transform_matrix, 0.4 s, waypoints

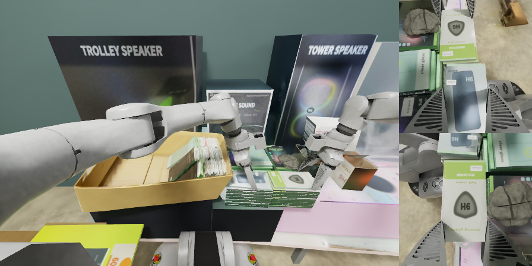R 270 -447 789, 1 21 -98, 100 -5 0, 93. L 268 -204 795, -5 -40 -91, -99 13 0, 94. Base. Camera -238 24 1312, 87 0 -50, 0 -100 0
right matrix: 0.044 0.999 0.014 0.270 0.976 -0.046 0.212 -0.447 0.212 0.004 -0.977 0.789; gripper: 0.093
left matrix: -0.119 -0.992 -0.049 0.268 -0.906 0.129 -0.403 -0.204 0.406 -0.003 -0.914 0.795; gripper: 0.094
base: 0.000 0.000 0.000

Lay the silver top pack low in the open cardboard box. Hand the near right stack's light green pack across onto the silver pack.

right matrix: 0.046 0.999 0.014 0.269 0.978 -0.048 0.204 -0.447 0.204 0.004 -0.979 0.788; gripper: 0.087
left matrix: -0.109 -0.993 -0.055 0.266 -0.908 0.122 -0.401 -0.216 0.405 0.007 -0.914 0.812; gripper: 0.088
